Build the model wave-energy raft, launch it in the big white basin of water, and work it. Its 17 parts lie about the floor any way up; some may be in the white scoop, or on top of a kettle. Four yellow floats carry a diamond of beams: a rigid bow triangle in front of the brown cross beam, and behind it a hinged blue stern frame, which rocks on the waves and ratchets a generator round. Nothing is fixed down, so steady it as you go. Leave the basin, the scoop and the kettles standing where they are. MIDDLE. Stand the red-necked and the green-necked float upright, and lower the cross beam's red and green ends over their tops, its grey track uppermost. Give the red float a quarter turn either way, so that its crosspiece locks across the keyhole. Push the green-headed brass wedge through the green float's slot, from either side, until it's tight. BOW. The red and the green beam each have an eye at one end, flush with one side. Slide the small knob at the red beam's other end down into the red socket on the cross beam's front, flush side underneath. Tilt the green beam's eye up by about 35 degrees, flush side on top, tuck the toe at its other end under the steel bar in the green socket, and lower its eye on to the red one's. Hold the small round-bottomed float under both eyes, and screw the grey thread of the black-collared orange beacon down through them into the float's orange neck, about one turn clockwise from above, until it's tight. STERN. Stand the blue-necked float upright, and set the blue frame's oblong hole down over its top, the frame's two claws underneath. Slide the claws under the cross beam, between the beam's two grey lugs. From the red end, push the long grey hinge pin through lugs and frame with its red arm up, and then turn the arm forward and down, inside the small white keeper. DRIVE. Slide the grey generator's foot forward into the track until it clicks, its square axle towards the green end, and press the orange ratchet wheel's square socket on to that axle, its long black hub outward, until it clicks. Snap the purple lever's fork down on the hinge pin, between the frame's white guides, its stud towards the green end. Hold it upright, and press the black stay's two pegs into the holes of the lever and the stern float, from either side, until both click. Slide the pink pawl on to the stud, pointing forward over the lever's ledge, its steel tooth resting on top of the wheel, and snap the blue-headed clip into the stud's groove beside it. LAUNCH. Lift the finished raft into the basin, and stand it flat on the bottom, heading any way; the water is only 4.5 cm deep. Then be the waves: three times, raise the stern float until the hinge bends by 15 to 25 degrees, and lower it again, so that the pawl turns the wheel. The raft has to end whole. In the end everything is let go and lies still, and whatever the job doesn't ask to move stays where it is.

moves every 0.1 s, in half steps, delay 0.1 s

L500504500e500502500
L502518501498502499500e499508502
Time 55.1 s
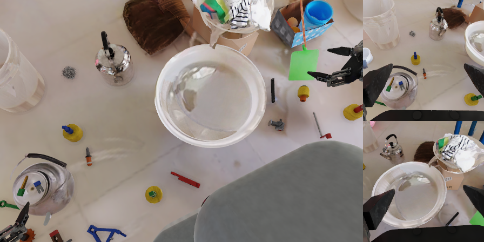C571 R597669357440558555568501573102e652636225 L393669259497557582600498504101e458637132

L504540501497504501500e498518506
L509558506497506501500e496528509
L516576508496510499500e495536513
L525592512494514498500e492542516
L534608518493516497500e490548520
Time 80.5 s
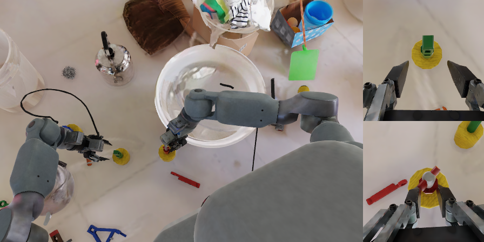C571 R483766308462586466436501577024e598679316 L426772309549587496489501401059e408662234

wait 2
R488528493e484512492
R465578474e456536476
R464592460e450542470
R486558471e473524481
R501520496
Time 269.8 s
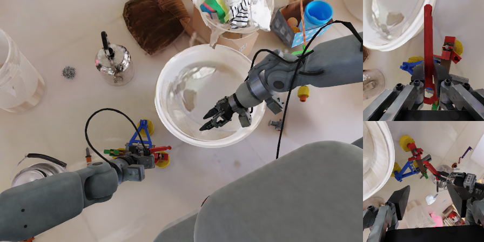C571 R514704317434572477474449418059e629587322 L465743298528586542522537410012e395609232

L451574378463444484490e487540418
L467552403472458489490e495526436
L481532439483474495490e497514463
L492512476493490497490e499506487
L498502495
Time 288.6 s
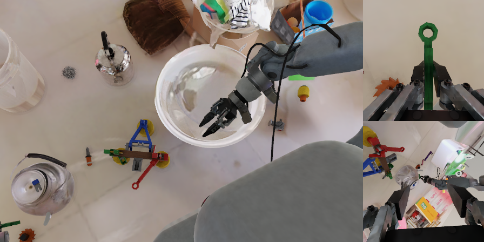C571 R513697309430547447511434426059e623593329 L317779235455588515479473594011e406651183

L461378528524494494490e496448462
L462370543526498495490e495446468
L470376550522502498490e494450476
L479396548518504498490e496460483
L492434536511504498490e497476490
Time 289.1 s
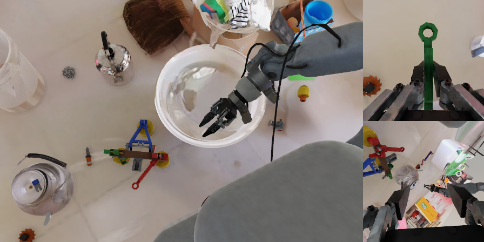C571 R513697309430547447511434426059e623593329 L308747244459585532475455586011e405639175

L497474514e499490497
L503498503
L503502499
hold
hold
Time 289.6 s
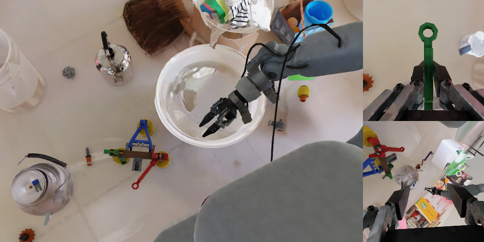C571 R513697309430547447511434426059e623593329 L308744246459585534475454585011e405637174

hold
L509502510e500502500
L534506533502500494490e505510498
L571508566505500487490e510522495
L606504597509500482490e516534491
L634490619512502479490e521542489
L657470626514504475490e527546485
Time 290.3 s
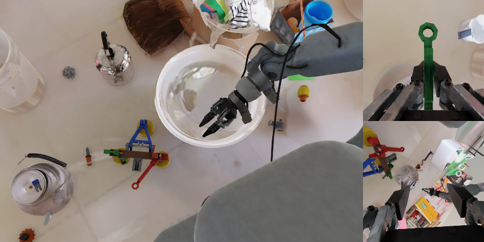C571 R513697309430547447511434426059e623593329 L327745262469587537469454583011e408643172

L670446620515504474490e531550482
L677420608514504475490e535550482
L679402587513506477490e540550479
L675390564512508479490e542548480
L664386536510508480490e542544480
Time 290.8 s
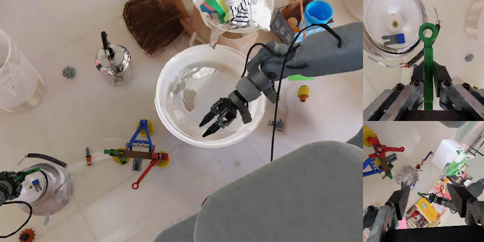C571 R513697309430547447511434426059e623593329 L371727284491588546461455580011e416655168

L648390513507508483490e540538481
L626404498504508489490e537532482
L606422488503506493490e534526485
L579442486502504494490e527520487
L547464490e516512491
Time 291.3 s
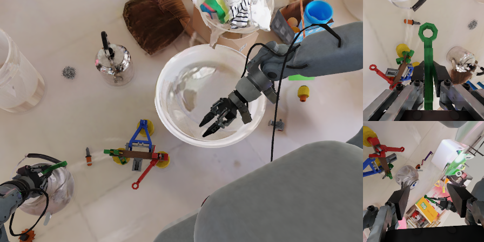C571 R513697309430547447511434426059e623593329 L401706283503588548460457581011e424662165

L517484496e508504497
L505498498
hold
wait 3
L507506505501500496490e504506501
L531526519506498491490e516520504
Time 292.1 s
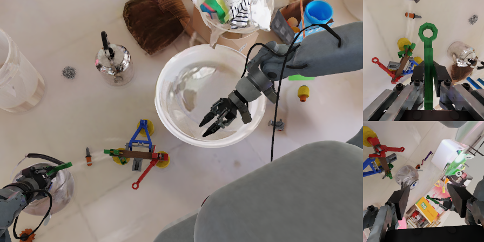C571 R513697309430547447511434426059e623593329 L404704283504587548460457581011e428666164

L566550539509494482490e533542509
L604568558513494473490e547558516
L637572579517494468490e560570523
L666566593518494464490e569576531
L691546605521496463490e576576541
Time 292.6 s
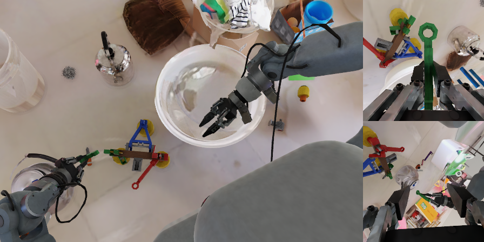C571 R513697309430547447511434426059e623593329 L431720299519578560445458572011e439678169

L702522609523496464490e578572548
L704498605522498466490e577564551
L691478594519500469490e569554553
L666464580518502475490e559544551
L629462559514502482490e547530540
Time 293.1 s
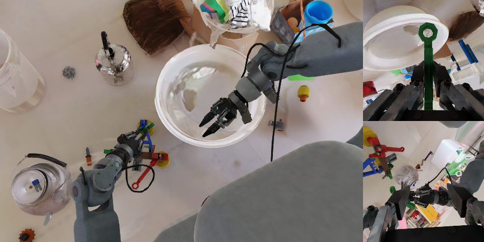C571 R513697309430547447511434426059e623593329 L478719324536557573431463563011e456692179

L581474534509502488490e528518526
L533486515504502495490e510506513
L507496505
hold
hold
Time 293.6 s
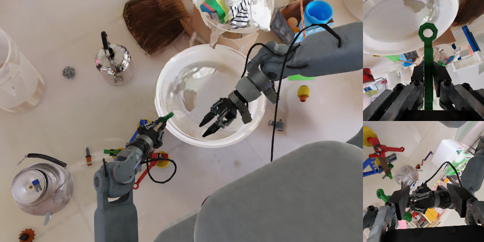C571 R513697309430547447511434426059e621591329 L488715328540553575430465562011e461696184

hold
R490492498510492497500e490486503
R468472498537472493500e466450504
R444448506572448487500e439404497
R435428524601436484500e422370480
R438416544613436486500e421360456
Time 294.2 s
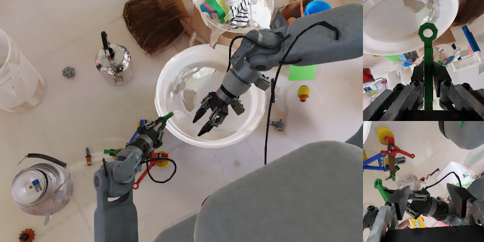C571 R506692312452577458531470410059e613579328 L488715329540553575430465562011e461696184

R447414548602446491500e436378445
R463436533569466495500e460420454
R484468509528484500500e485466477
R498492499506496500500
hold
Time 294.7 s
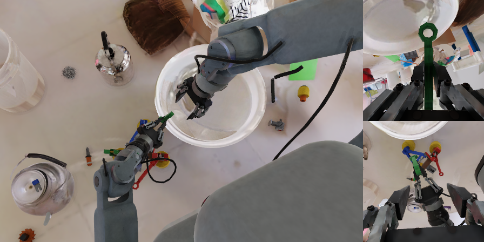C571 R499680319463592491555514417059e602560321 L488715329540553575430465562011e461696184

hold
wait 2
R502524507512494496500e487506512
R492564520535478492500e454524540
R471580514549464496500e432542559
R464558494538468502500e442542550
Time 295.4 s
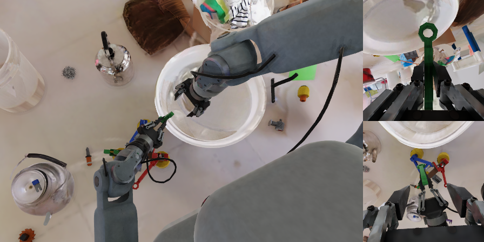C571 R498688325466594505563527427059e598561324 L488715329540553575430465562011e461696184

R479526483514484501500e473522524
R494506489
hold
hold
hold
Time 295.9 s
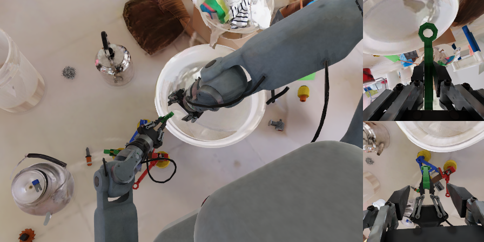C571 R494693323464593512570535437059e591566330 L488715329540553575430465562011e461696184

R493520502497498503483
R486540503496496505483
R486548503495498502475e465516518
R489542502496500500484e461508513
R491534505497500501490
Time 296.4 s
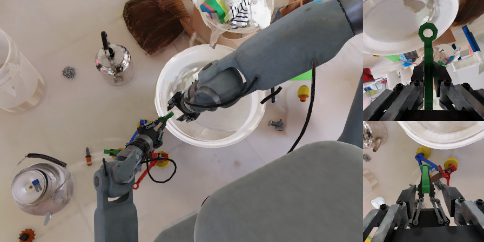C571 R491699323462592509570535438036e587569333 L488715329540553575430465562011e461696184

R492528503
R492522503
R492518503e475500503
R495514502e477496499
R499512504
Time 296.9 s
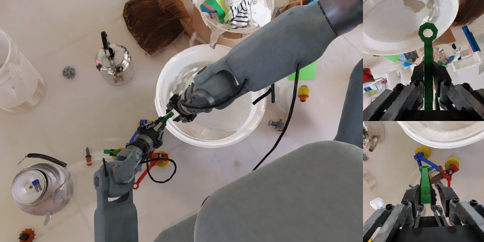C571 R489706324462592508570535438030e581571335 L488715329540553575430465562011e461696184

R497510503
R496510500
R496510500
R497508503
R497506501500500500469
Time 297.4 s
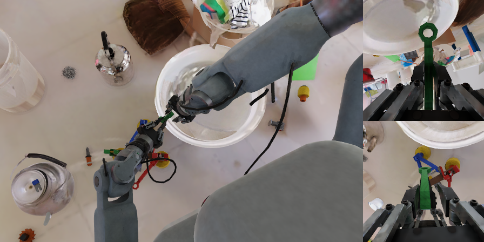C571 R488707324462592508570535438030e579572335 L488715329540553575430465562011e461696184

R497502501500500500469e491494496
R500502500500500500480
R503502497500500500489
R503502497500500500489
R501502496500500500489
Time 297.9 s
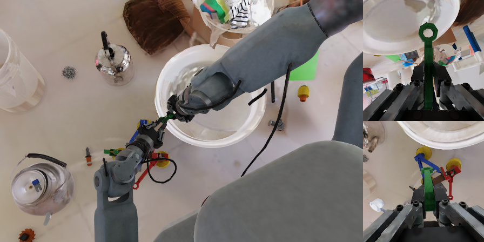C571 R488708325461592509570536438012e577572335 L488715328540553575430465563011e461696184

hold
hold
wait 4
L498500499500500500514
L498500499500500500511
L498500499501500503509
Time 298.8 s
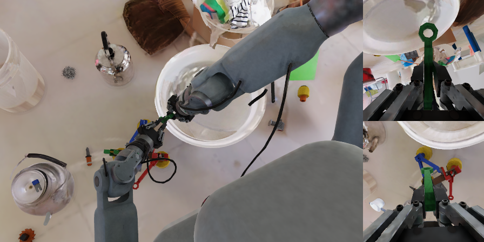C571 R488708325461592509570535438012e577572335 L488715328540553575430465562020e461696184

hold
hold
hold
hold
L497494490
L492488482
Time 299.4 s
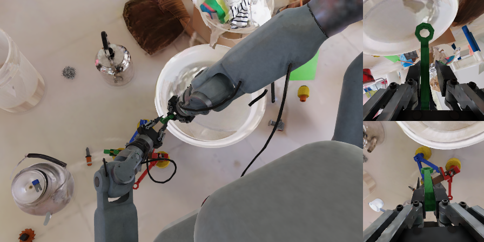C571 R488708324461592509570535438012e577572335 L487715328540553575430464562022e461696183

R499498504 L489484479e536502486
R500498504 L488482476e546506488
R500498504 L489480479
R500498504 L487482478
R499498504 L498490484
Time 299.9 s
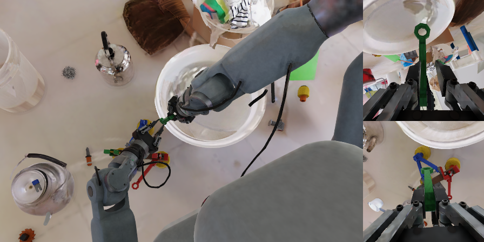C571 R488708324462592508570535438012e577572335 L484711323539553575430464562022e466695180

L497492486499500497519e527502496
L498490482499500497519e532504495
L492488482501500498532
L493488480500500500523
L496494488498500499514
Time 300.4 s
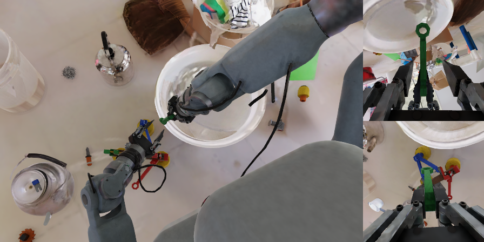C571 R488708324462592509570535438012e577572335 L482708319539553576430464561050e469695178

L502498494e510502502
L505500498e511504504
L504498500
L504500500
hold
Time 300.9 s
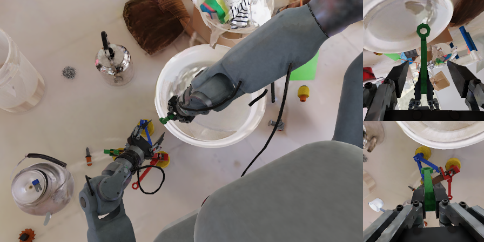C571 R488708324461592509570535438012e577572335 L482708318539553575430464562058e470695177

hold
L496500500501500503500e500500500
L474502507502494511500e501500498
L445500515505488526500e499500497
L424492520507482537500e499498497
L406476521510478545500e498498495
L396456519515476551500e498498495
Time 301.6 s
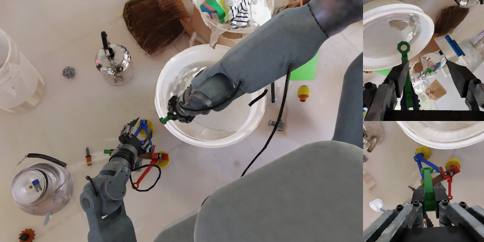C571 R488708324461592509570535438012e577572335 L468708322519556580433447553058e470695177

L391438515517476554500e498496493
L396422509518476552500e498496495
L404410503519478550500e496498494
L419404498518480548500e498498495
L436410492516484541500e498498495
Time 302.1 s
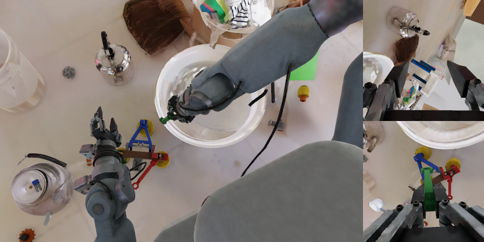C571 R488708324461592509570535438012e577572335 L437687325472539588462412527058e470694176

L458426492514488529500e498498495
L477454493508494518500e499498497
L494482498502498507500e500500500
L498496499
hold
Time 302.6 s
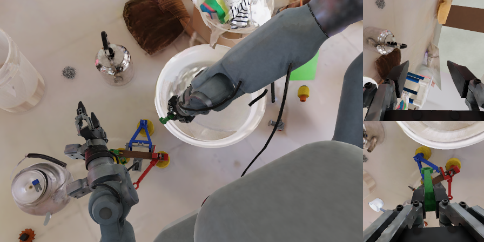C571 R488708324461592509570535438012e577572335 L431676324462529588474405520058e469694176

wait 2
L498502499e501500498
L489504496497498507500e498498495
L477510493493496517500e495494491
L469518490491498524500e490492487
L464524488486498529500e488490482
L455526484484496537500e483488483
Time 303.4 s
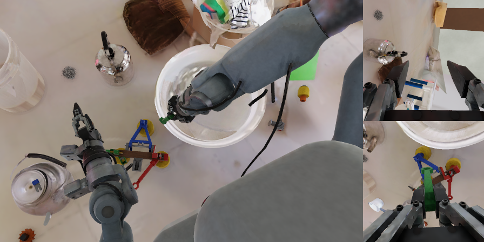C571 R488708324461592509570535438012e577572335 L424678322455527585489404525058e467693174

L453526484481496542500e480486479
L453528482478498545500e478484479
L455528483474500550500e477482476
L458526481473502554500e475480475
L463526484470504555500e473478475
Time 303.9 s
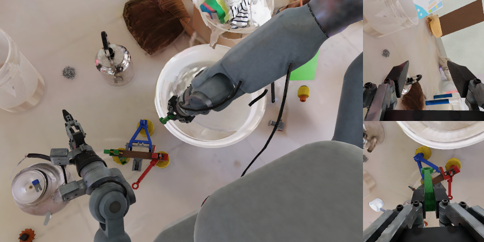C571 R488708324461592509570535438012e577572335 L411682317443519580530415542058e462689169

L468528483469504557500e473476475
L473526487469506557500e475476477
L481532488466510555500e475476477
L485532490466510553500e475474477
L487532490467510552500e476476480
